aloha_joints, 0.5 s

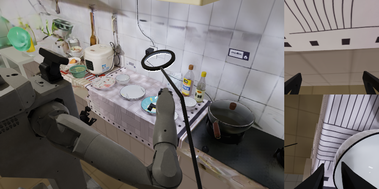R joints -49 -72 46 112 13 -19 90, 528 -353 52, 15 5 -99, 95 26 16, 25. L joints -32 7 4 -120 0 27 -2, 429 290 -217, 87 9 -48, 1 -99 -16, 89. Torso joints -520. Base. Camera -221 -810 838, 63 53 -56, 65 -76 0
[-0.558, 0.130, 0.062, -2.088, -0.008, 0.477, -0.034, 0.99, -0.857, -1.249, 0.804, 1.952, 0.219, -0.335, 1.567, 0.28, -0.520, 0.000, 0.000, 0.000]

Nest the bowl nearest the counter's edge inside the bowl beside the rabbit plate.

[-0.558, 0.130, 0.062, -2.088, -0.008, 0.477, -0.034, 0.99, -0.874, -1.256, 0.821, 1.952, 0.211, -0.335, 1.558, 0.00, -0.520, 0.000, 0.000, 0.000]
